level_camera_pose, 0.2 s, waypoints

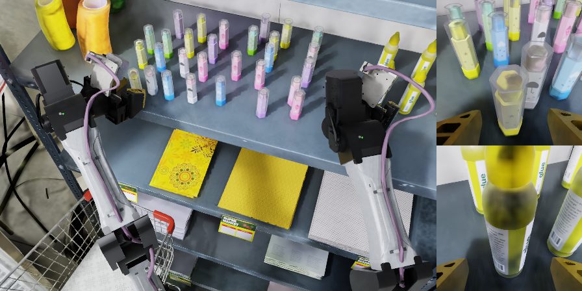R 333 697 611, 62 34 70, 75 -2 -66, 65. L -188 695 639, 58 35 73, 79 -3 -61, 52. Camera 1124, 0 82 57, 100 0 0
R583674403562534570575498434065 L453674410558535573579497439052

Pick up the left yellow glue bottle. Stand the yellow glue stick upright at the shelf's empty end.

R584676406561535571576498435066 L454673412557535575580498440053
